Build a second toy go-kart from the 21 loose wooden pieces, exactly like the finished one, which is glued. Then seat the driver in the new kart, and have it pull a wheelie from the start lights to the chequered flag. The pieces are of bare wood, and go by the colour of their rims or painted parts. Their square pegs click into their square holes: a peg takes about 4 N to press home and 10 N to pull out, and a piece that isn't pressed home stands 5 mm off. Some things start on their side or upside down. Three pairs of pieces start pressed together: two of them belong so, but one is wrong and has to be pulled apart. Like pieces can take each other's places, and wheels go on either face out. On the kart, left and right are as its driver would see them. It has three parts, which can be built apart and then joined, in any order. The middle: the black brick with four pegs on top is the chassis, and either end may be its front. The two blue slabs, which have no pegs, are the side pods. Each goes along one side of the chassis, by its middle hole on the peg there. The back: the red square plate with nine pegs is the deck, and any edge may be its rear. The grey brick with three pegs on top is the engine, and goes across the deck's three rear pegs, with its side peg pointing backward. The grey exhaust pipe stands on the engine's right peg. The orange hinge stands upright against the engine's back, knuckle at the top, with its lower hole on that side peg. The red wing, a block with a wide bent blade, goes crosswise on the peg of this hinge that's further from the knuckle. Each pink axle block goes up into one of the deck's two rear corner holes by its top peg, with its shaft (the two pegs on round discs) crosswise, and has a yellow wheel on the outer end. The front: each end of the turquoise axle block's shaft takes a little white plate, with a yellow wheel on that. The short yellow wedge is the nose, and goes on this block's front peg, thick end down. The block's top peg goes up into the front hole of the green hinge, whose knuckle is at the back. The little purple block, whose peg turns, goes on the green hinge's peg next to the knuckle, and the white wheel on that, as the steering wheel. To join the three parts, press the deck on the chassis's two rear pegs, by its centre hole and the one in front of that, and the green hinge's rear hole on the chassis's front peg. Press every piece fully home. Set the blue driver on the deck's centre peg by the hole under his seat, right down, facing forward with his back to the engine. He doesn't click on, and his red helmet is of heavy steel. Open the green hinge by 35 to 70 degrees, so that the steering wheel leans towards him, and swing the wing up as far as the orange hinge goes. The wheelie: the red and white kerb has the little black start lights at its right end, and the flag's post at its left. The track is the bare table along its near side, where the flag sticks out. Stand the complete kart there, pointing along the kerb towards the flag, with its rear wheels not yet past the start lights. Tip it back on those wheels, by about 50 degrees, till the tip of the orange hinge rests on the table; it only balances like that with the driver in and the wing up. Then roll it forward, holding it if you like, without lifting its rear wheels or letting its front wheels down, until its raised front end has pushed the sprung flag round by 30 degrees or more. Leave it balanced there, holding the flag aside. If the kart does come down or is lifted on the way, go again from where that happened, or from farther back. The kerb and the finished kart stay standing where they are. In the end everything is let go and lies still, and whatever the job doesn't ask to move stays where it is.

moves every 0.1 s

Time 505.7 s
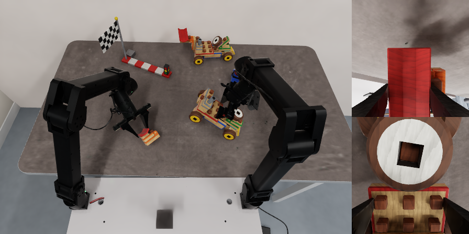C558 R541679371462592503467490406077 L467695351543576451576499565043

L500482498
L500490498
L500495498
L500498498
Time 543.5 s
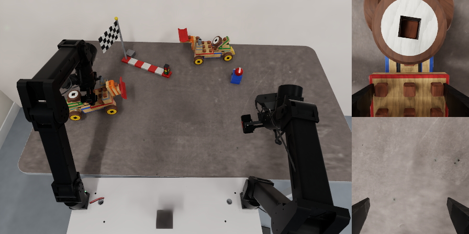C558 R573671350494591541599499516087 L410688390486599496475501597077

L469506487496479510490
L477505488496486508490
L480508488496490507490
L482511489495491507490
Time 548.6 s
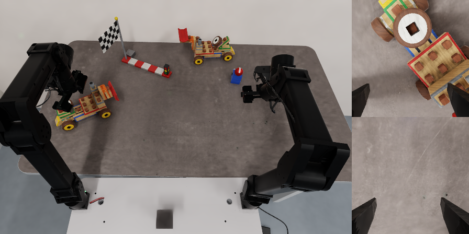C558 R576669378499590543600499504071 L403674374490599504522499597088

R503503528501505499492 L502491490504523498500
R503504528501505499494 L502492490505522499500
R502505528501505500500 L502493490505523499500
R502506528501505500500 L502493490505523499500
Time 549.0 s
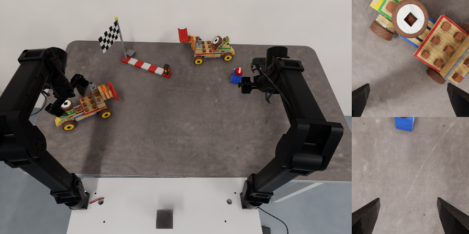C558 R576670389502590544600499499064 L404672368494599510548494587088

R502507528501504499500 L502493491506523500500
R501508528501504499500 L503494491506523501500
R501509527501505499500 L503494491507522501500
R500509527501505499500 L503495491507522501500
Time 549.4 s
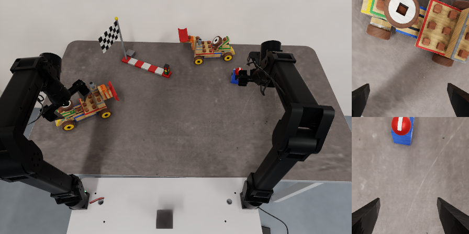C558 R576673399504589545600499495064 L405670363498599517570490570088

R500511527501505499500 L503495492507523502500
R500512527501505500500 L503496492507523502500
R500513526501505500500 L503496492508522502500
R499513526501505499500 L504497493508522503500
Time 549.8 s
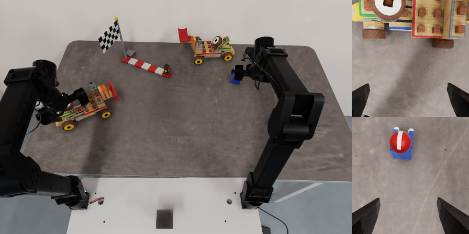C558 R575677409506589546599499490064 L406670358501597523587488548088

R499515525501505499500 L504497493508522503500
R498516525501504499500 L504497493509522503500
R498517524502504500500 L504498493509522504500
R498517524502505500500 L505498494509523504500
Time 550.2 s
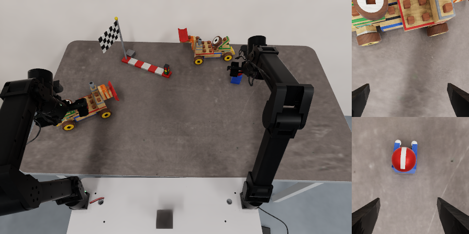C558 R574683419507588547599500486064 L407670353504595530597490522088

R500511515501504499500 L503498499507515503500
R500511513500503499500 L503498500507514503500
R500512514501503499500 L503498499507514503500
R499513511 L504497498507513503500
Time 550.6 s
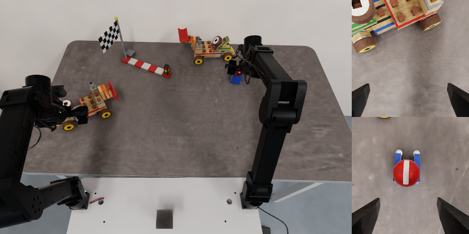C558 R573686424508587548599500483064 L408670351505594534600493504088

R500512509 L504498499507512503500
R500509509500502499500 L503498500507512502500
R501510508 L503498501506511502500
R501510506 L503498501506509502500
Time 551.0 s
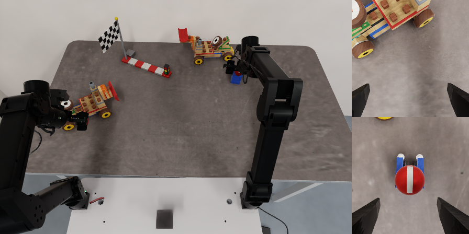C558 R573689427509587548598500482064 L408671349506593537599497490088

R501510505 L503498501505508501500
R502510504 L503497502505507501500
R502511504 L503497502505507501500
R502509504 L503497503505505501500
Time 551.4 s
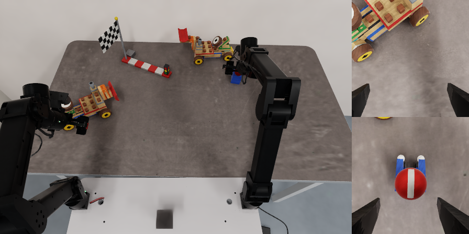C558 R573691428509587548598500482064 L409671348507592539598500483088

R502506502 L502496504504503500500
R502504501 L502496505504502500500
R502504501 L502496505504501499500
R502504501 L501496505503501499500
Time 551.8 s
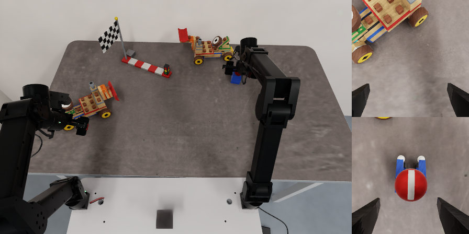C558 R573692428509587548598500482064 L409671348507591540598500481088

R502504501 L501497505503501499500
R501503500 L501497503
R500502500 L501498502
hold
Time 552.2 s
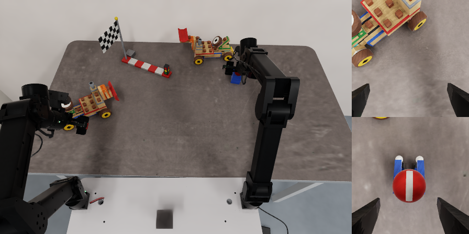C558 R573692429510587548598499481064 L409670349508590542598500480088

hold
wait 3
R501505503500501500500
R502511506
R503516509
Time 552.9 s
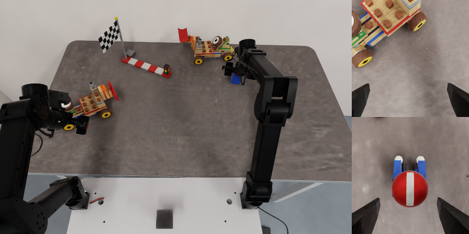C558 R573696430510587547598499481064 L409670349508590542598500480088

R503518511
R503514510
R503510507
R503505505
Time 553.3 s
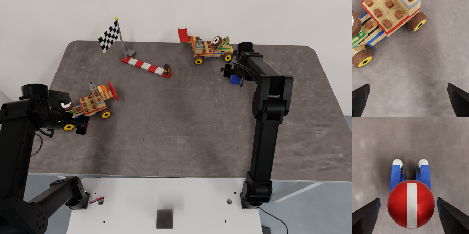C558 R574701433511588547598499480064 L409670349508590542598500480088

R502503504
R502501502501500500460
R501500501501500500460
R501500500500500500460
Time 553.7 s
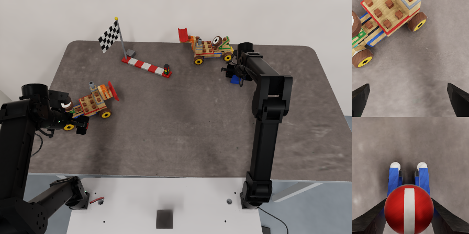C558 R574702434511587548598499480044 L409670349508590542598500480088

R500500500500500501460
R500500500500499501460
R500500500500499501460
R500495500
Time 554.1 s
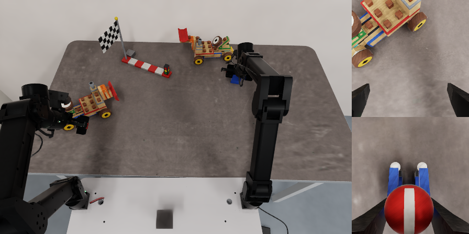C558 R574702434511587548598499480044 L409670349508590542598500480088

R501490500
R501482499
R500474501
R500470504
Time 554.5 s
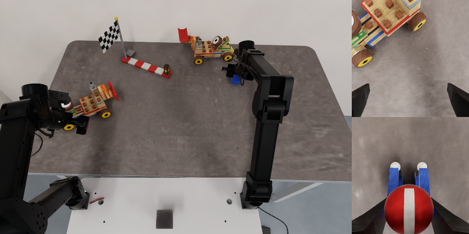C558 R574699432510589545598499480044 L409670349508590542598500480088

R501469505504500499490
R500478504503500499490
R500486504
R501489504503500499490
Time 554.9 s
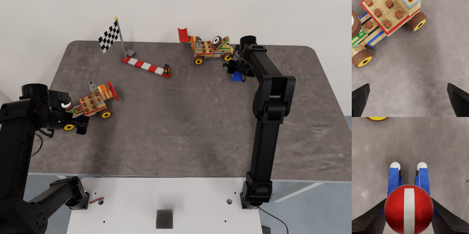C558 R574694432510589545598499480044 L409670349508590542598500480088

R501490505503500499490
R501491505503500499490
R501491505503500499490
R501492504503500499490
R500493504
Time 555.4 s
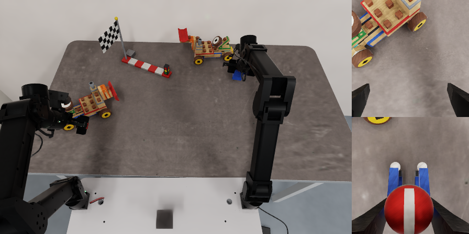C558 R574693433510588546598499480044 L409670349508590542598500480088

R500495502
R500498501
hold
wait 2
R493495498500498500490
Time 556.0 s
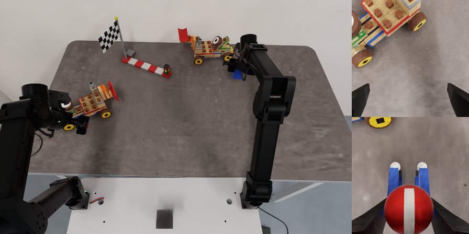C558 R574692433510587547598499481044 L409670349508590542598500480088

R487490497500496500490
R474491493500493500490
R465496489499491500490
R467501489498491501490
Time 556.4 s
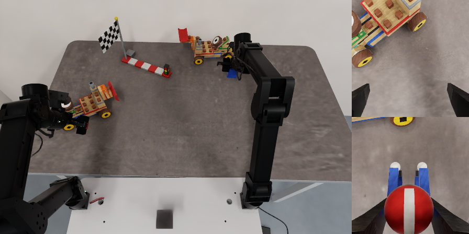C558 R566689431508587549599498488044 L409670349508590542598500480088

R468501489499491501490
R468500487500491501490
R466499486500490500490
R464500485500489501490
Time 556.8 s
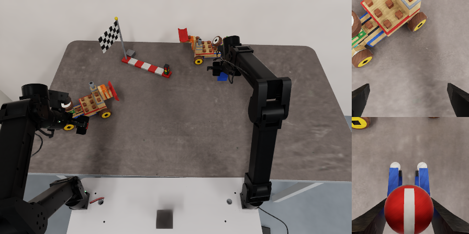C558 R552688425501587549600498502044 L409670349508590542598500480088

R464501483499489501490
R466501482499489501490
R467501481500489501490
R467502479500489501490
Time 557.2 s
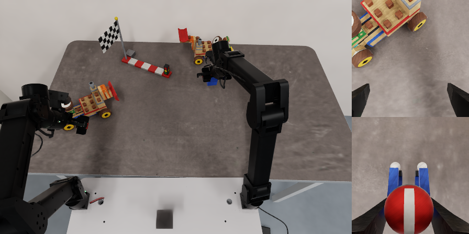C558 R540688418494588548599498515044 L409670349508590542598500480088

R468502479500489501490
R468502478500489501490
R469502477500489501490
R470502476500489501490
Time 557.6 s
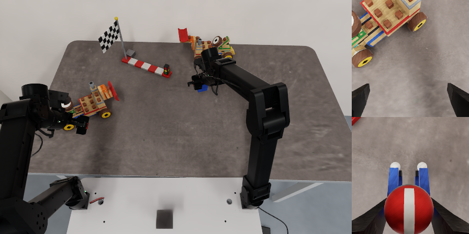C558 R528689409488587547596498529044 L409670349508590542598500480088

R471503474499488501490
R472504473499488501490
R473504473499489501490
R474504471500489501490
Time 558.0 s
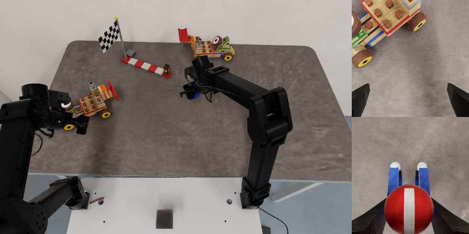C558 R518689399482588545590497543044 L409670349508590542598500480088

R475505470500488501490
R476505470500488502490
R477506469499488502490
R478506468499488501490
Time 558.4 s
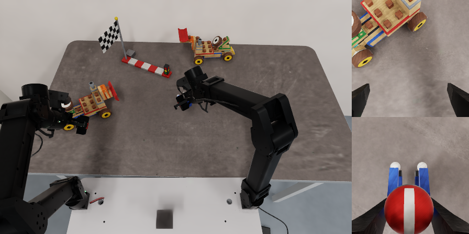C558 R510691387475587542583497556044 L409670349508590542598500480088

R480507467499488501490
R481508466500488501490
R482509466500488502490
R484508470499489502490
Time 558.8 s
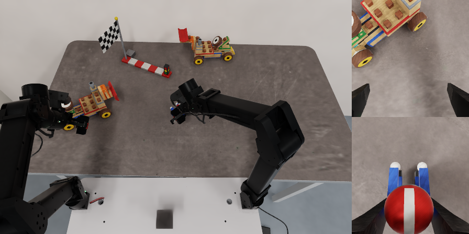C558 R504694374469587538574497567044 L409670349508590542598500480088

R489506479499493501490
R492508484500494501490
R494510486500495501490
R495511486499495501490
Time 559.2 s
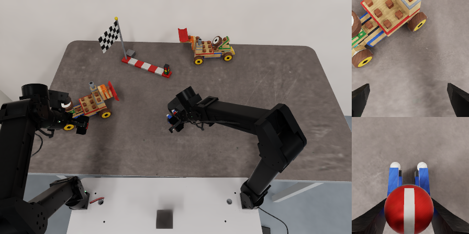C558 R502697368466587536569497573044 L409670349508590542598500480088

R495509488499496501490
R495507490499497501490
R496505494
R498506496
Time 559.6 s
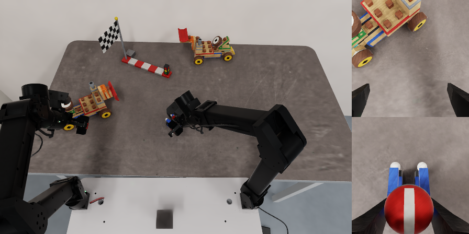C558 R501699365465587535567497574044 L409670349508590542598500480088

R499508497
R500510497
R500511497
R499509497
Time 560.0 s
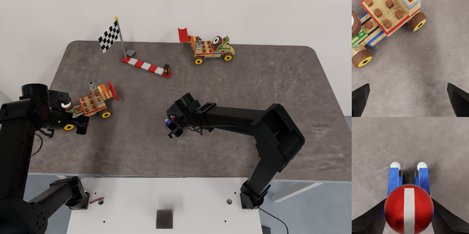C558 R501701365465587535567497574044 L409670349508590542598500480088

R499506497
R499503498
R499503497
R500503497
R500502497
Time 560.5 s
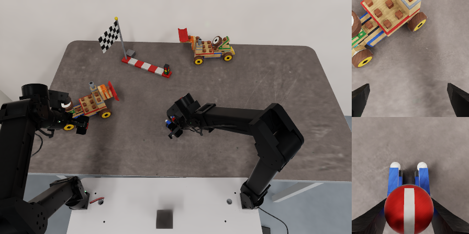C558 R501702365465587535567497575044 L409670349508590542598500480088

R500502498
R500502498
R500502498
R500502498
R500502498
R500502498
R500501499
hold
R500502499
R500501499
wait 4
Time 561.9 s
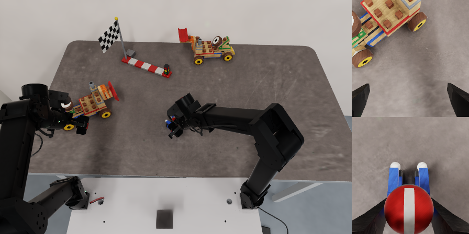C558 R501702365464587535567498575044 L409670349508590542598500480088

R500501499500499500514
R500501499500500500513
R500501499500500500510
R503499502
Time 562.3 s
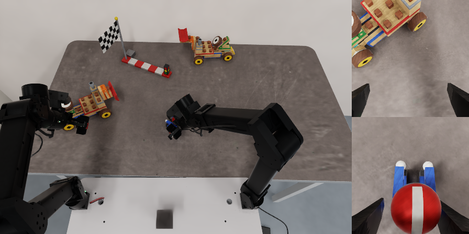C558 R500703364463587533565499576056 L409670349508590542598500480088

R503499502
R502499502
R505490499 L505497506498497497500
R508481495 L511494511497495495500
R510472493 L517491517495492492500
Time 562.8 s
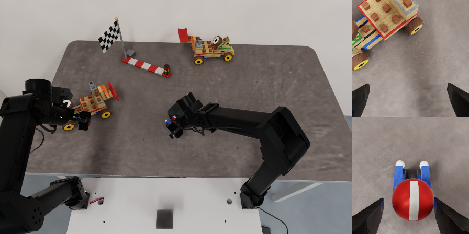C558 R501697363463586534566499575056 L412669352511591540598495483088

R511468492 L521490519492490490500
R508473494 L517493515493490492500
R514476499499502498500 L521495514492490492485
R520475504498504498500 L525494517491489491485
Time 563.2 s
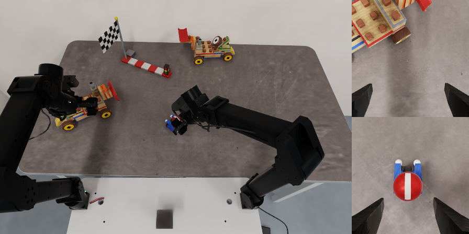C558 R506686363464586535568498573056 L420666360517593533598484494078

R520474506499504498500 L524496516491489492492
R525480505499505498500 L525497514491488493490
R532485504498507498500 L529498514490488494491
R533486505498507498500 L528500515490488494495
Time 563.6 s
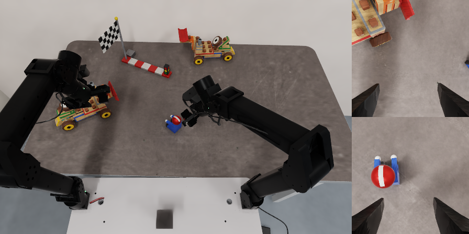C558 R516678366469587537574498567056 L431665367522594525596475509065

R532486504499507499500 L529502513489488495500
R533486502499507499500 L532503512488488496500
R533487501498507499500 L533504510489488496500
R532488498498507499500 L532506508489488497500
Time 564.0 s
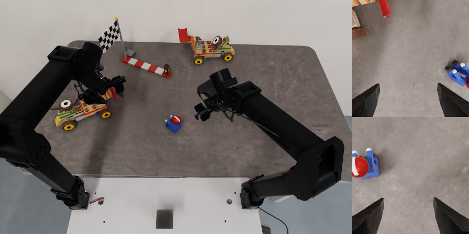C558 R529673367475588540581497558056 L444666372526595516592471525064

R533488496498507500500 L533507507489488498500
R533488496498507500500 L534508506488488499500
R520492497499504500500 L521506503492491500500
R519493494499504500500 L520508500492491501500
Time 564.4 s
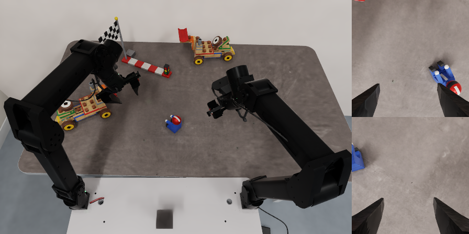C558 R540670367479589541586498550056 L456668375527596508588472538064

R525491492499506500500 L526509501491490501500
R533490491498508499500 L534513501489490501500
R520493493498504500500 L520510499492492502500
R519494491498505500500 L519510497492492503500
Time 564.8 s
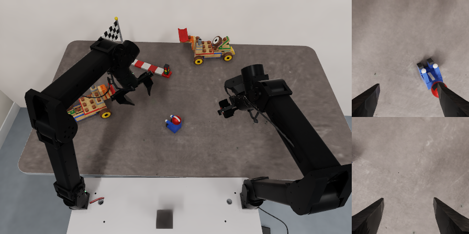C558 R550667364483590541591498542056 L467671376527596501584475549064

R524492487499507500500 L525512496492490503500
R530490485499509500500 L532517495490490504500
R519494490499505500500 L519512496493493503500
R517496487498505501500 L518512494493492504500
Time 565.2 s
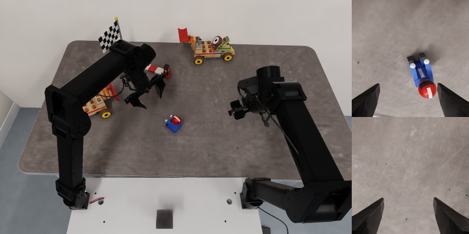C558 R559664361488590542594497533056 L477675375526596495580481557064

R522495483498507501500 L523514493492491505500
R527495479498509500500 L531520489491491505500
R516497485498505500500 L517515491493493505500
R511504486498504501500 L515513492494493505500
